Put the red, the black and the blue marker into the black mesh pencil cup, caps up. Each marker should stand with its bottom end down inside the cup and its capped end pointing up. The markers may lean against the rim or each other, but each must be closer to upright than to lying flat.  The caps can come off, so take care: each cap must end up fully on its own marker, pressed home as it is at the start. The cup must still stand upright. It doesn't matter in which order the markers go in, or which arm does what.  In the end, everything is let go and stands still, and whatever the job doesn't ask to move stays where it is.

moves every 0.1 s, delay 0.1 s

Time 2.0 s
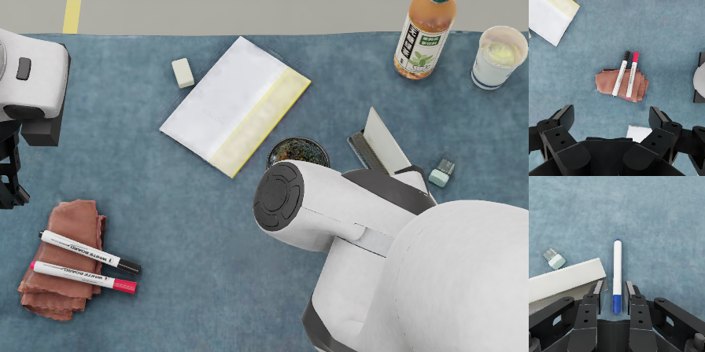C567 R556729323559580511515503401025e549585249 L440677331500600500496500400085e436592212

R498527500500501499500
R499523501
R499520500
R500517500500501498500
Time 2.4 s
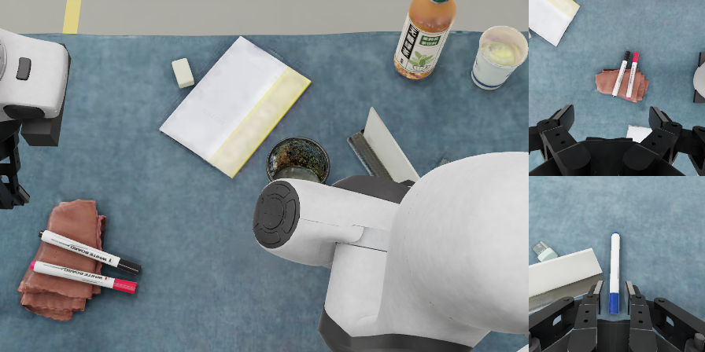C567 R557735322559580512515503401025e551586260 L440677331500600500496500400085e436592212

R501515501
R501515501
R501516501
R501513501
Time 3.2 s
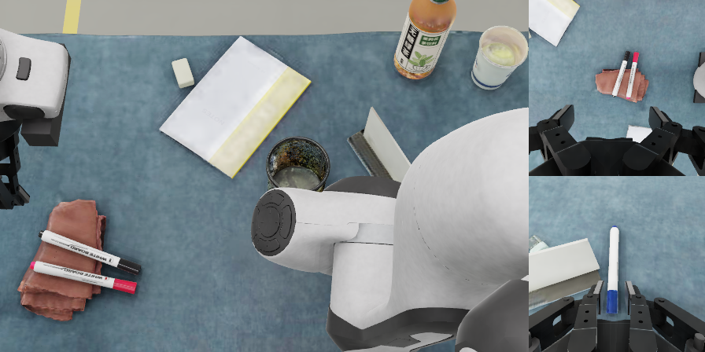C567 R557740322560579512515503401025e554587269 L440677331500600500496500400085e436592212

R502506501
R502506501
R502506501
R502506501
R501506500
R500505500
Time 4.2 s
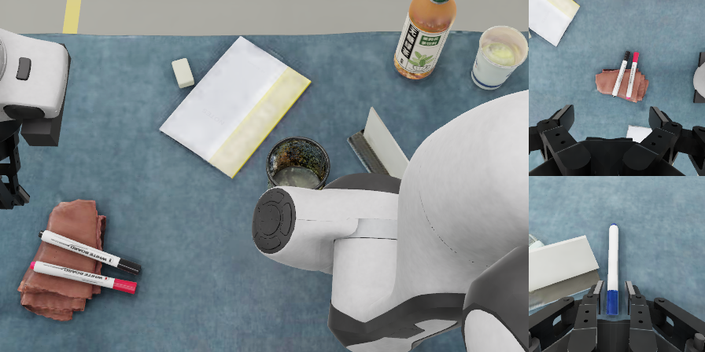C567 R557742322560579511514502401025e556589273 L440677331500600500496500400085e436592212

R500497500
R501498500
R501498500
R501498500
R500498500
R500498500
R500498500
R500498500
R500498500
R500498500
R500498500
R502500500
R504502500
R507506500
R508509499
R508511497
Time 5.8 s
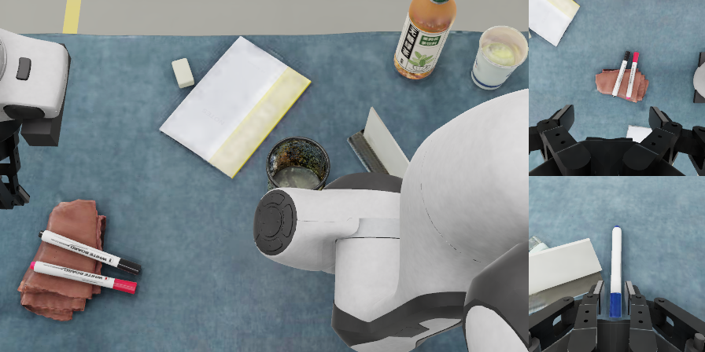C567 R558742323561578513515504401025e556589274 L440677331500600500496500400085e436592212

R507513496
R506513497
R505511498
R504510499
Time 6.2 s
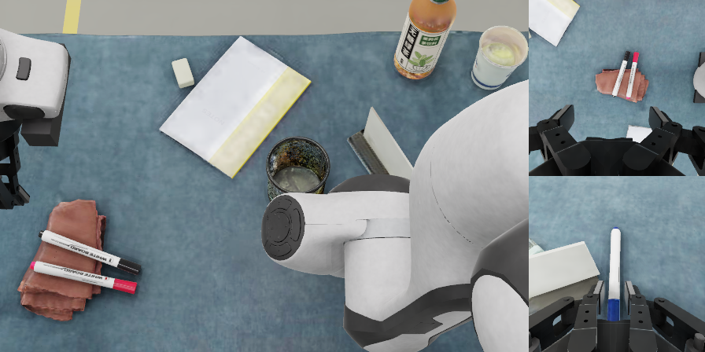C567 R560744323561578513515504401025e558590277 L440677331500600500496500400085e436592212

R503509500
R502507500
R501507500
R501505500
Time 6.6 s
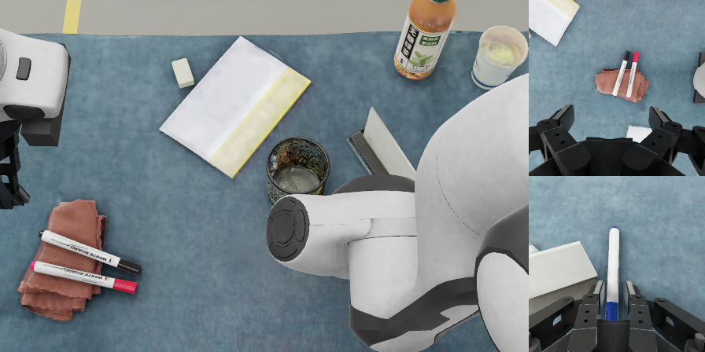C567 R561746323561578512515504401025e559590279 L440677331500600500496500400085e436592212

R500505500
R500504500
R500504500
R500504500
R500504500
R500504500
R500504500
R500504500
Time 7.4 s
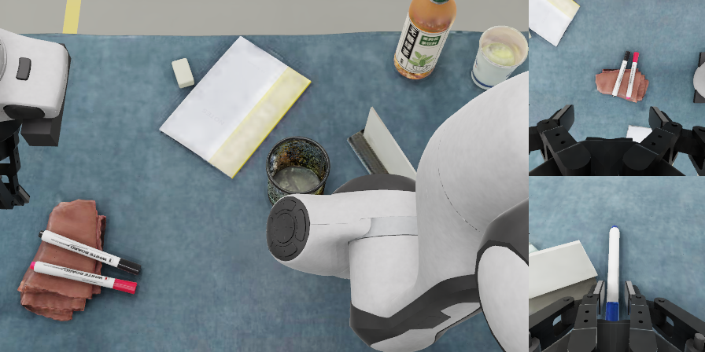C567 R561746323561578512515504401025e559591280 L440677331500600500496500400085e436592212

R500503500
hold
hold
hold
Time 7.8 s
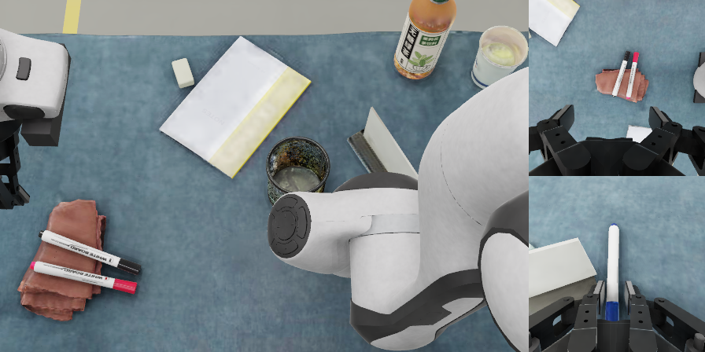C567 R561747323561579511514503401025e560591281 L440677331500600500496500400085e436592212

hold
hold
R501499500500500500475
R501499500500500500475
R501499500500500500476
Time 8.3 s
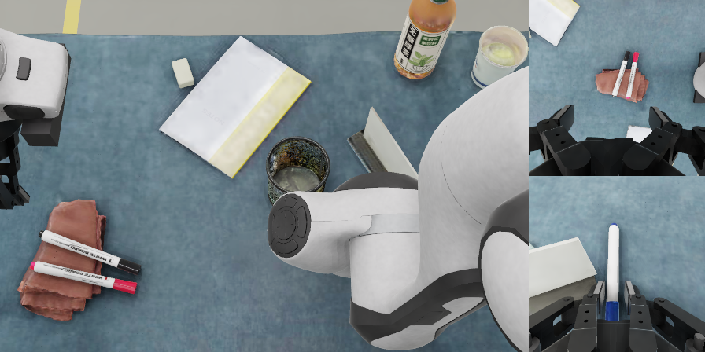C567 R561747323561579511514503401019e560591281 L440677331500600500496500400085e436592212

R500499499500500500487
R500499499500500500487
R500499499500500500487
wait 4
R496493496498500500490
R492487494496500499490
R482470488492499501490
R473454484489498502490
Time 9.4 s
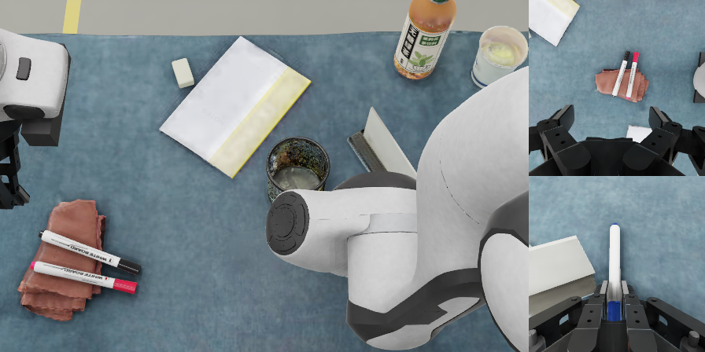C567 R560747322560579508512500401014e559591279 L440677331500600500496500400085e436592212

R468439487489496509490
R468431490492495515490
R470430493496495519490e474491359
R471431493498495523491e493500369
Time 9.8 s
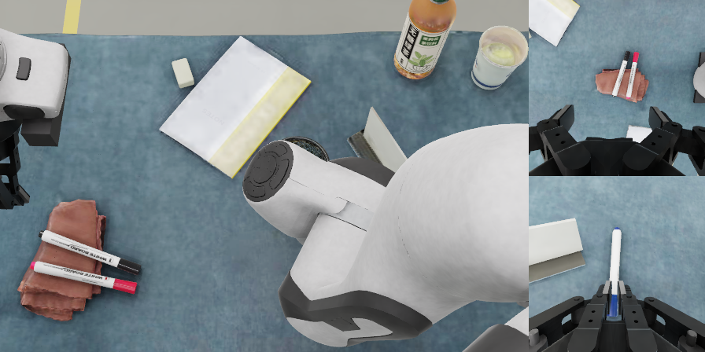C567 R549735316552585491511483402005e552587261 L440677331500600500496500400085e436592212

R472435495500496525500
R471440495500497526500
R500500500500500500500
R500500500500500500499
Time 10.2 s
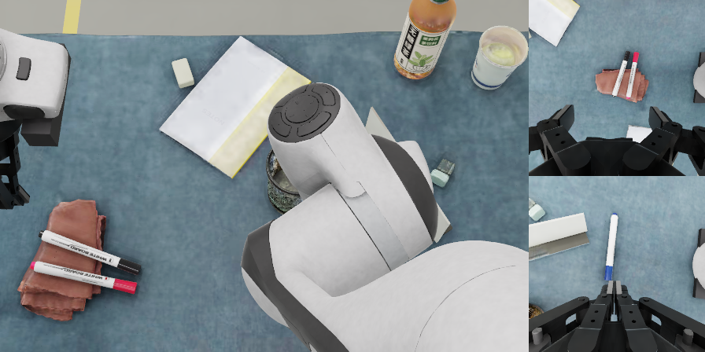C567 R541717317533594489515483403002e551586235 L440677331500600500496500400085e436592212

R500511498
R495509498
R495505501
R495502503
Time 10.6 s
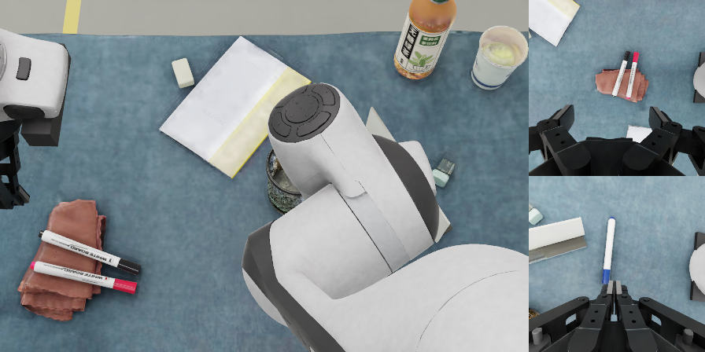C567 R542718315535593487514481403002e551586234 L440677331500600500496500400085e436592212

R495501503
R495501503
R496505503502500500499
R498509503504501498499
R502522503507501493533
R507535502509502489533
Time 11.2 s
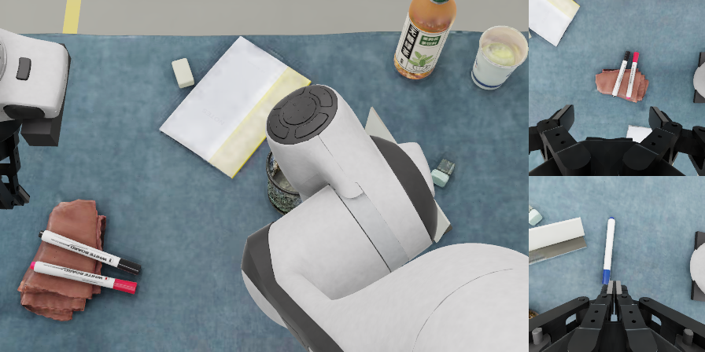C567 R542718316537592488513483402002e550586235 L440677331500600500496500400085e436592212

R508544499509502488533
R506547497508502490521
R503543497506502493509
R499533497503502496500
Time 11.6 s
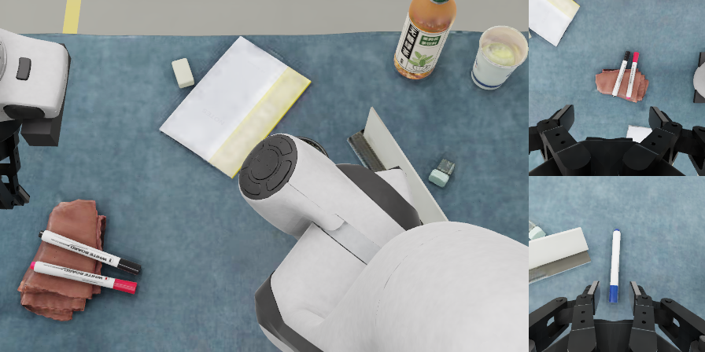C567 R547728316550586498510492401035e548586245 L440677331500600500496500400085e436592212

R497527498502502498500
R496521501502502499500
R495518504502501499500
R495516503502501499500
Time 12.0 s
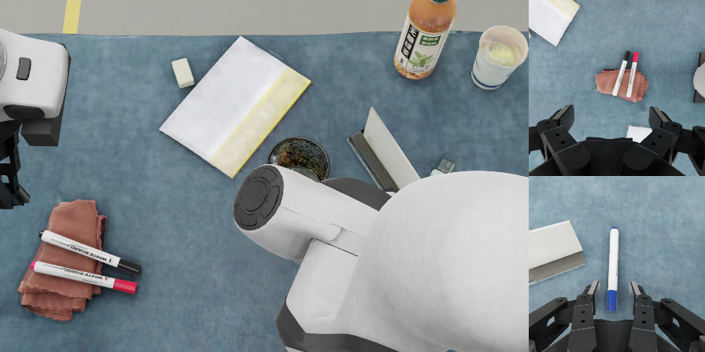C567 R548736315555584500508495400035e549586258 L440677331500600500496500400085e436592212

R496514502
R496512501
R497511502500501499500
R498510502
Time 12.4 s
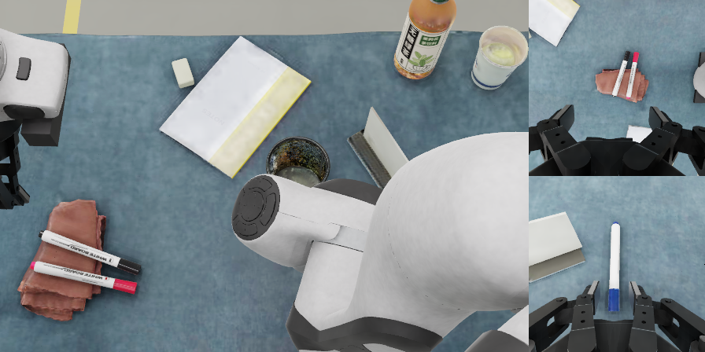C567 R548740315556583501507496400035e552587266 L440677331500600500496500400085e436592212

R499510502
R498508501
R499505502
R499503502
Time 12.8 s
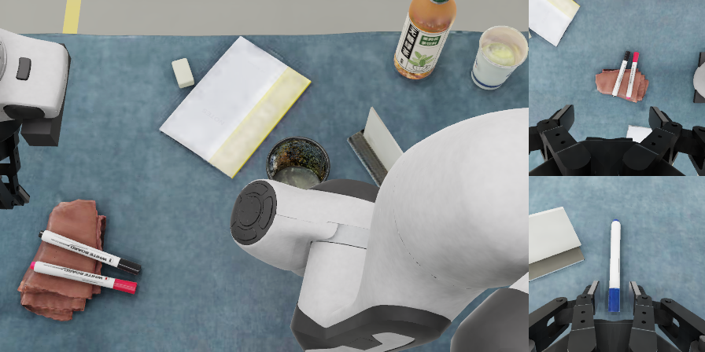C567 R548742315556583501507497400035e553588270 L440677331500600500496500400085e436592212

R499502503
R499502503
R499502502
R499502502
R499502502
R499502502
R499502502
R499502501
R499502501
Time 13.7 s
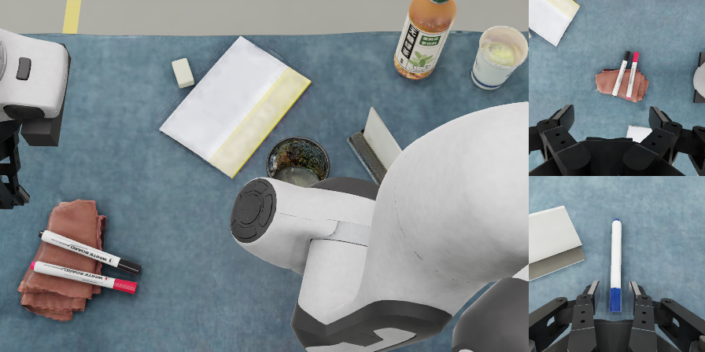C567 R548742316556583501507497400035e554588271 L440677331500600500496500400085e436592212

hold
hold
hold
hold
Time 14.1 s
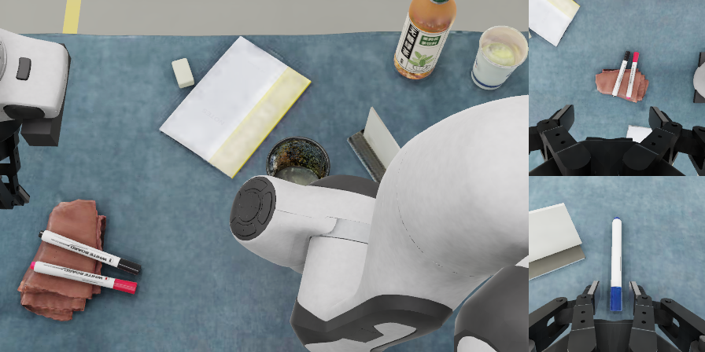C567 R548742316556583500506496400035e554588272 L440677331500600500496500400085e436592212

hold
R503500499
R505501499
R509504498
R511506497500500499500
R511507495
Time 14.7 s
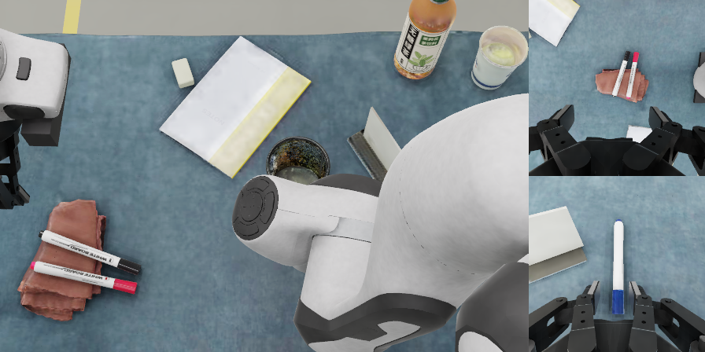C567 R549742317557582501507497400035e555589273 L440677331500600500496500400085e436592212

R510509494
R508509494
R507508494
R505507495
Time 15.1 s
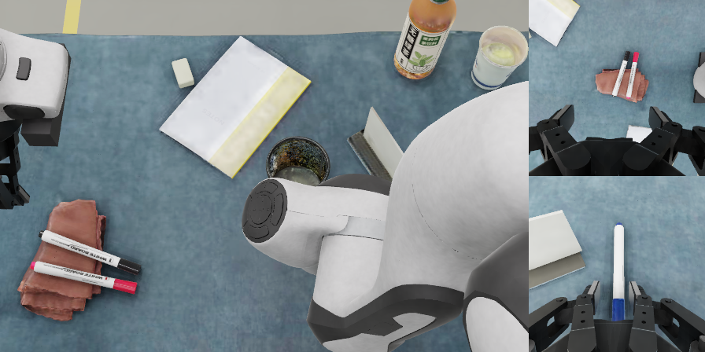C567 R552745317557582501506497400035e556589276 L440677331500600500496500400085e436592212

R504506495
R503505496
R502503497
R501502497
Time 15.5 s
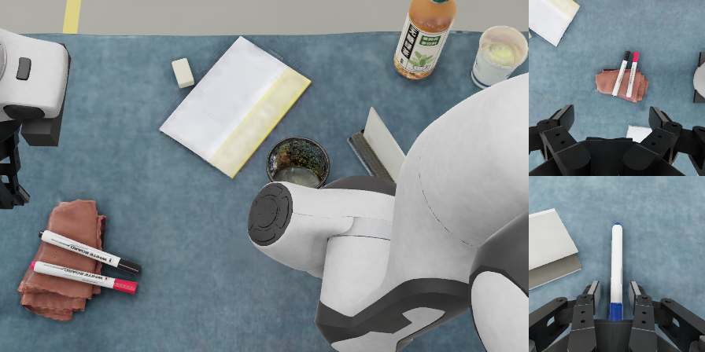C567 R554746316557582501506496400035e557590278 L440677331500600500496500400085e436592212

R501501498
hold
hold
hold
R500500498
R500500498
R500500498
R500500498
R500500498
R500500498
R500500498
R500500498
R500500498
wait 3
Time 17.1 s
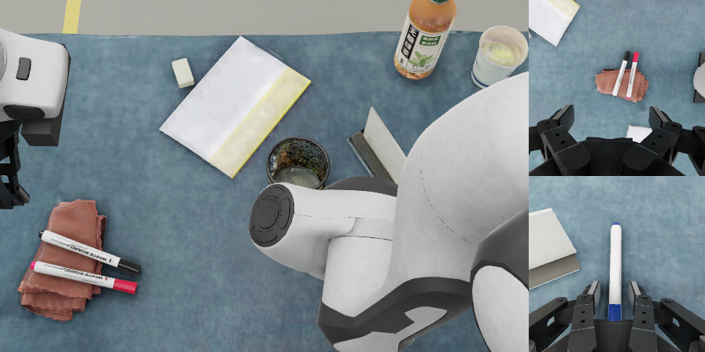C567 R554747316557582500506496400035e558590279 L440677331500600500496500400085e436592212

hold
hold
hold
R500499501501500499466
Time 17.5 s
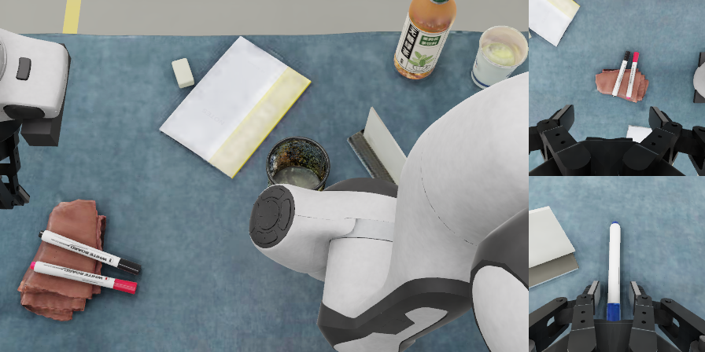C567 R554747315557582500506496400035e558590279 L440677331500600500496500400085e436592212

R500499500501500499466
R500499500500500499466
R500499500500500499481
R500499500500500499487
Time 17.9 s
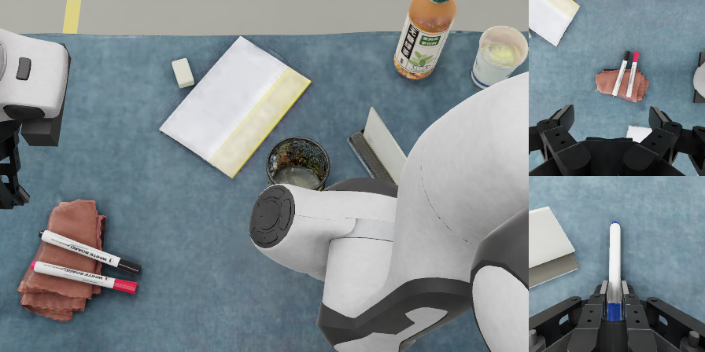C567 R554747315557582500506496400014e558590278 L440677331500600500496500400085e436592212

R500499500500500499487
R500499500500500499487
R500499500
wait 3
R497493500
R493486499
R482470499499499503490
R475453502498497506490
R472439508500494512490
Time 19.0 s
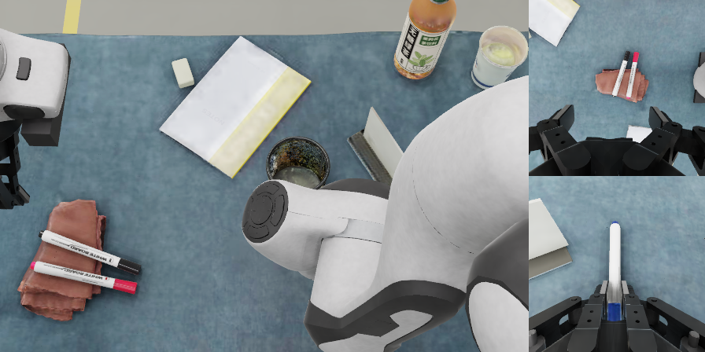C567 R549745313555584494503492400014e556589274 L440677331500600500496500400085e436592212

R474432513504492517490
R477431515507491520490
R478433515508492523490
R477439514507493525490
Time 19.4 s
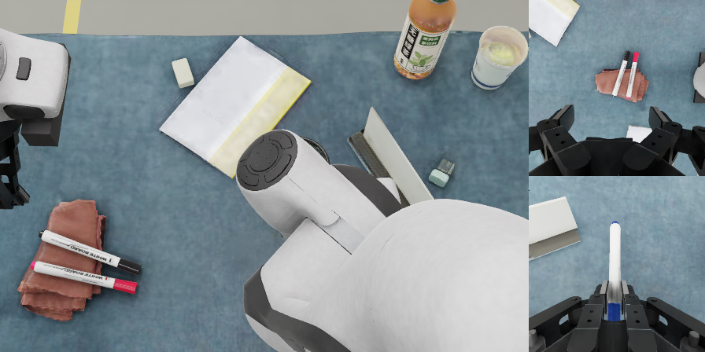C567 R538727315537593493507489401014e549586244 L440677331500600500496500400085e436592212

R476445511504494526490
R475452511502494527490
R474455512502494527490
R473458514502494528490
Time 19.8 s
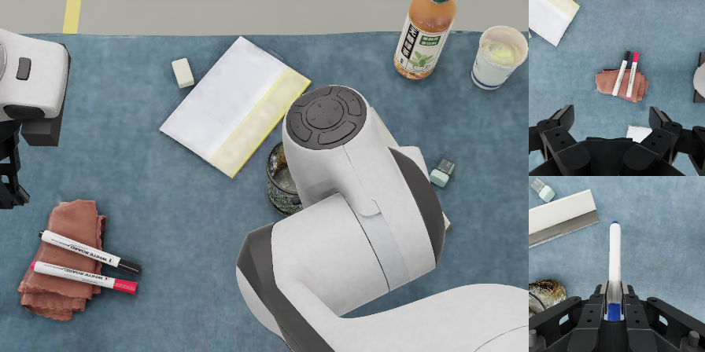C567 R532714318516599496512494401014e555587226 L440677331500600500496500400085e436592212

R472458516502495528490
R471460518502495528490
R471461520503494528490
R472464523503494529490
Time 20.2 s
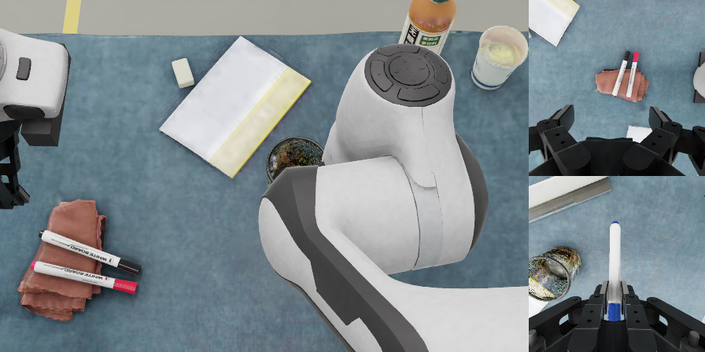C567 R525704322489599496515497401014e561588223 L440677331500600500496500400085e436592212

R472467524504494529490
R473471527504494529490
R474476530504494528490
R474483534503494528490
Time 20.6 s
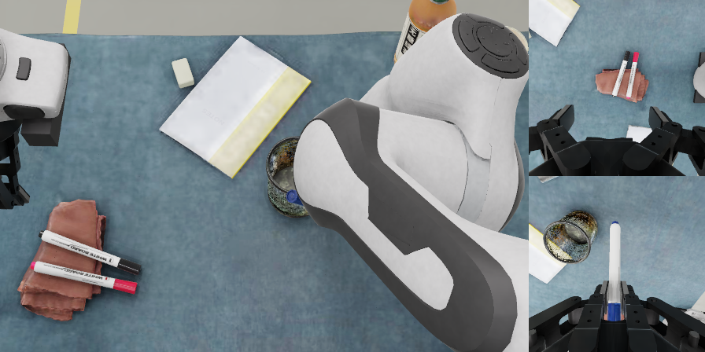C567 R518696328463593498518505402014e567588225 L440677331500600500496500400085e436592212

R476490536503494526490
R481495533502495519490
R484500532502496515490
R485500529503496512490
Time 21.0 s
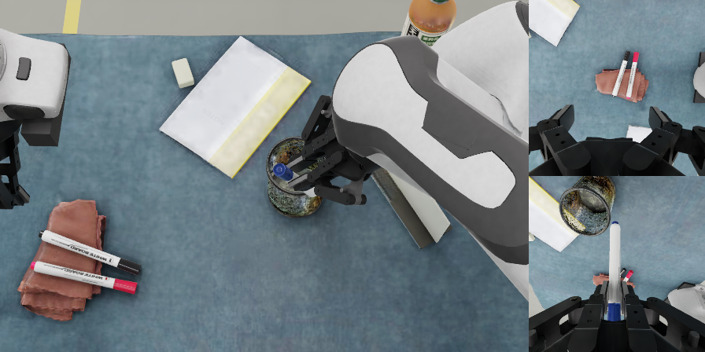C567 R513693334442581497519510402014e569586233 L440677331500600500496500400085e436592212

R485499527503497512490
R487499524503497510490
R490498522503497509490
R491498521504498507490
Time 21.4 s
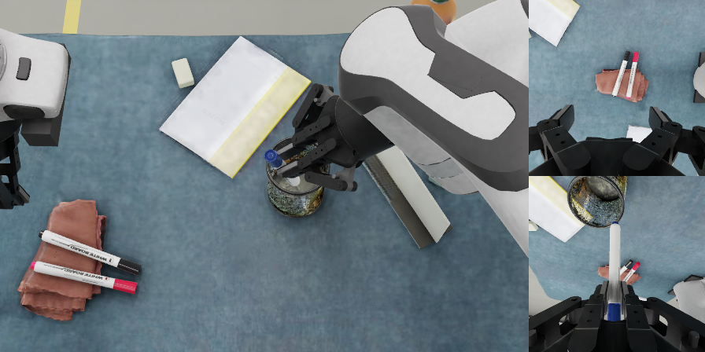C567 R510695339434575496520511403014e568585242 L440677331500600500496500400085e436592212

R492498521504498506490
R492499520504498505490
R492499519504498504490
R493498517504498504490
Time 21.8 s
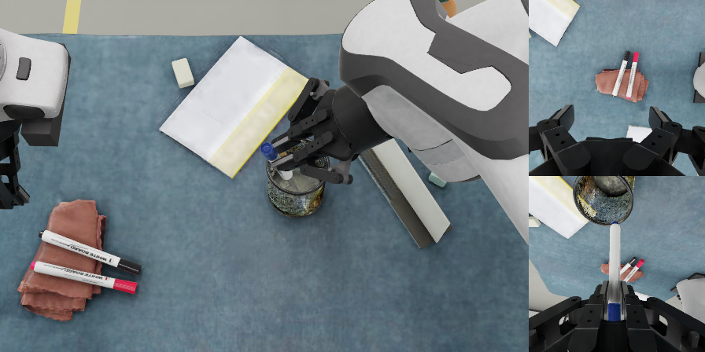C567 R508695341433574496520512403014e567584245 L440677331500600500496500400085e436592212

R495497515504499503490
R496496513504499503490
R497496512504499503490
R497495512504499503490
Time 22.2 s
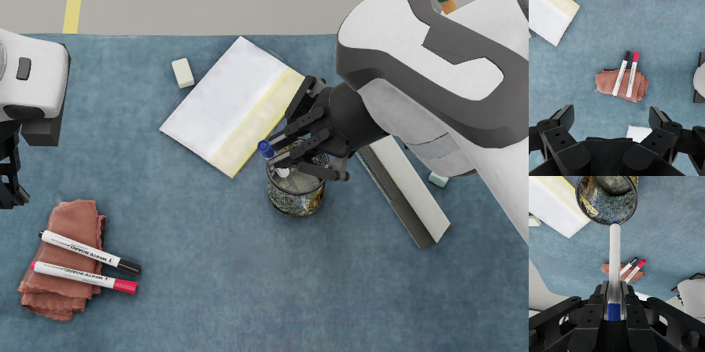C567 R508696342432573495520512403014e566584247 L440677331500600500496500400085e436592212

R497495512504499503490
R497495512504499503490
R497495512504499503490
R497495512504499503490
R498497511503499502490
R498499508
R499501504
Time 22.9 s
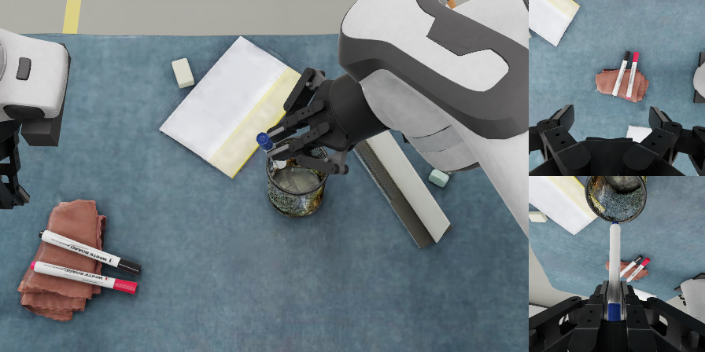C567 R507695344431572497520515403014e566584248 L440677331500600500496500400085e436592212

R499501502
hold
hold
hold
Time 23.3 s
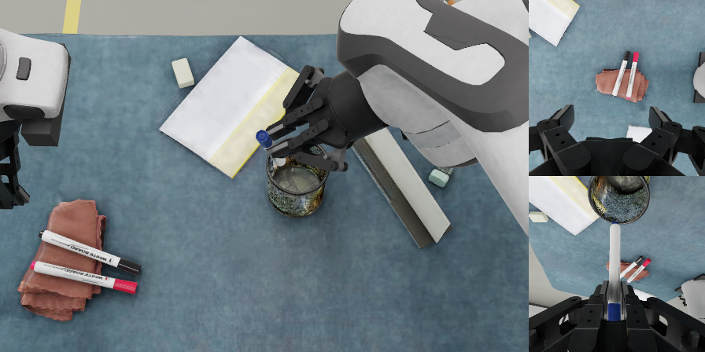C567 R507695345431572497521515403014e566584249 L440677331500600500496500400085e436592212

hold
R500504501
R501509502
R504522504
R506534507
